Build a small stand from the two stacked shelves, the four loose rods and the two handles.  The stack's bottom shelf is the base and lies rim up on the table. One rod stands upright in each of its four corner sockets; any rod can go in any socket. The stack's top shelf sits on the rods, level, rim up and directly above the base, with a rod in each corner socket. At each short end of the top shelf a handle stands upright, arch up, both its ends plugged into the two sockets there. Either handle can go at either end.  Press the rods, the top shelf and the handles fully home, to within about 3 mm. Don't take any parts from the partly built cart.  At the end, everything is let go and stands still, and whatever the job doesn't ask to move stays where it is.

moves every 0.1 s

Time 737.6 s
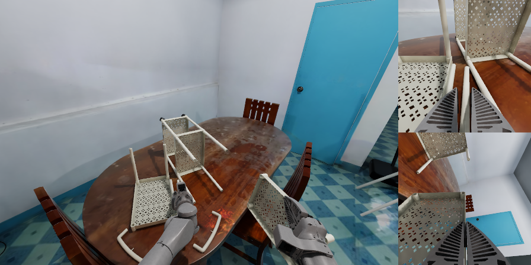C526 R583619356516512598522403508002e616579212 L473678417479551583597500525028e450603277 E500527

L502498502
L502499502
L502499502502500499472
L502499502501501499472
L501498502501501500487
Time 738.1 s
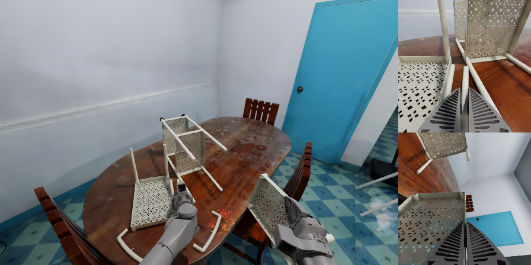C526 R583619356516512598522403508002e616579212 L474677418479550584597499525014e450602277 E500527

L500499501500500500487
L500500501500500500487
hold
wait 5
L500494501
L500488500
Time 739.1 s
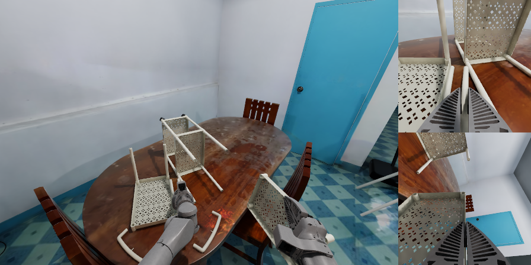C526 R583619356516512598522403508002e616579212 L474675418480550584597499524014e449603277 E500527

L499479499498503503490
L499475497496507506490
L499474496492513511490
L497477494489518514490
L493476492488522518490
